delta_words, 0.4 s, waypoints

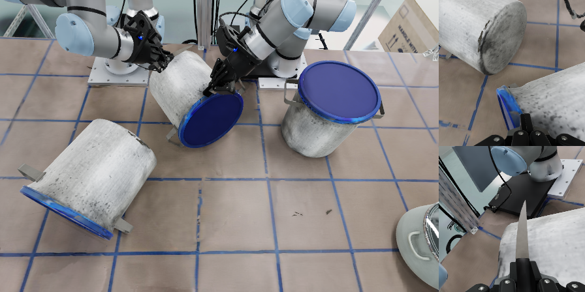R -135 533 630, 50 64 59, 56 29 -78, 17. L -3 524 476, -64 75 -17, -20 4 98, 1. Camera 795, 5 87 49, 100 -6 0

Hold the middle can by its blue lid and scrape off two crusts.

R right 1 down 6 away 2 tipaway 0 close 17 L right 0 tipaway 0 close 1
